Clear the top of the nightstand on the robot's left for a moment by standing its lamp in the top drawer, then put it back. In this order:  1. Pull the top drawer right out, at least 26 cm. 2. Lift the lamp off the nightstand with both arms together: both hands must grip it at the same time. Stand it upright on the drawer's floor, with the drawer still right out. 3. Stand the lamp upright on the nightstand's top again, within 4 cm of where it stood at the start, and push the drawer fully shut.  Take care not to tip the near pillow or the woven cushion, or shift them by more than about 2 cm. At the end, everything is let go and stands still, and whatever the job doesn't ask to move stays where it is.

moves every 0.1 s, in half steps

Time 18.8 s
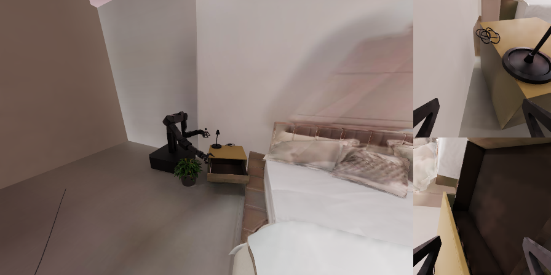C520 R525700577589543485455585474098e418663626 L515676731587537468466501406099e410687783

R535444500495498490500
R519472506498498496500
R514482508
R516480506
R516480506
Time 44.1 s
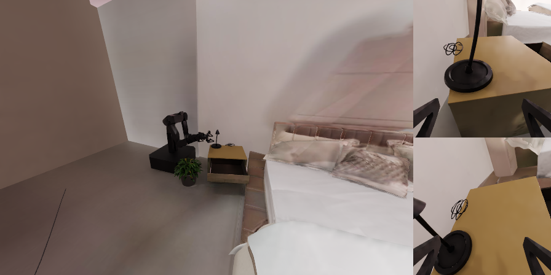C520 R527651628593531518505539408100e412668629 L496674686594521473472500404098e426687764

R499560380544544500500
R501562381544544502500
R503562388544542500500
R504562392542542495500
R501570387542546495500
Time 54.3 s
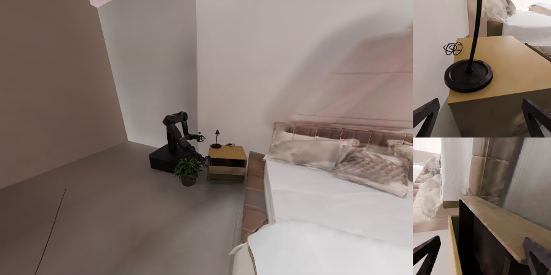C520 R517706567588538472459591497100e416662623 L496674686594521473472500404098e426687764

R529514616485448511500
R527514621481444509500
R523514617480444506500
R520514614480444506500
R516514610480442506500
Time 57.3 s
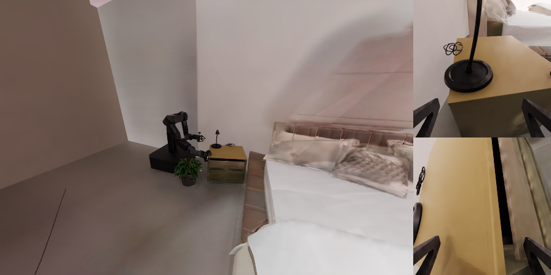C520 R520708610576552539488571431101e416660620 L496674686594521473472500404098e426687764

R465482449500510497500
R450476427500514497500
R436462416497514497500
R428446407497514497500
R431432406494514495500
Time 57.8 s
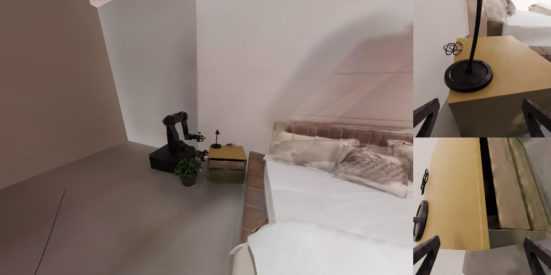C520 R510704604576552539484573434101e405667622 L496674686594521473472500404098e426687764

R439428413493512493500
R452440431494510492500
R459456441494510495500
R471474454497508497500
R480482463497506497500
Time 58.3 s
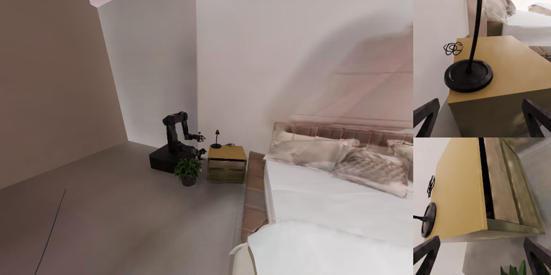C520 R502694595579551536484572433101e398670620 L496674686594521473472500404098e426687764

R483488465496506499500
R484486464496508499500
R483488465497506500500
R485490467499506499500
R488492472
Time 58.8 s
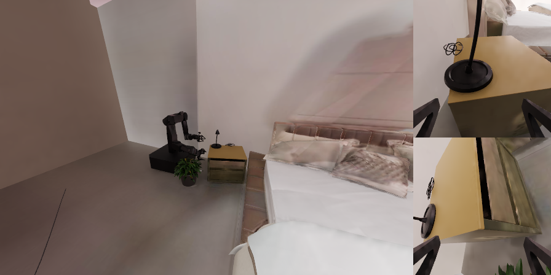C520 R500693593579551534483572433101e397669619 L496674686594521473472500404098e426687764

R492498488
R497498497
hold
R500496497
hold
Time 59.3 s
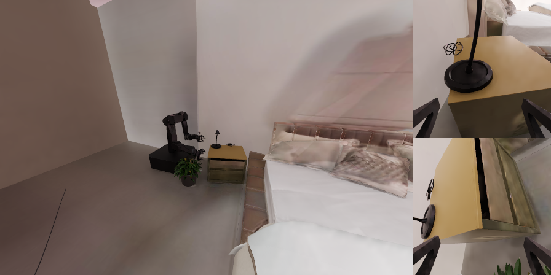C520 R500693591580551533482572433101e396669619 L496674686594521473472500404098e426687764

hold
hold
hold
hold
hold
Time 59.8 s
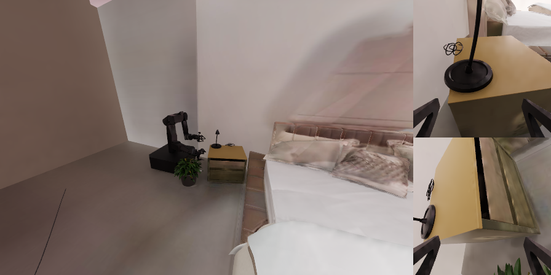C520 R500693591580550533482572433101e396669619 L496674686594521473472500404098e426687764

hold
hold
hold
hold
hold
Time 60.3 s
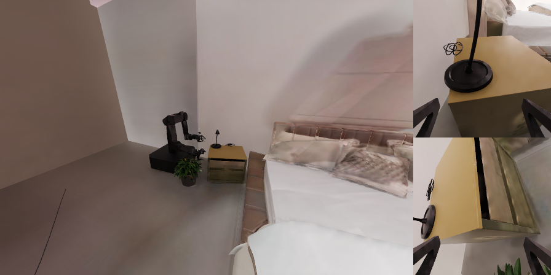C520 R500693591580550533482572433101e396669619 L496674686594521473472500404098e426687764

done
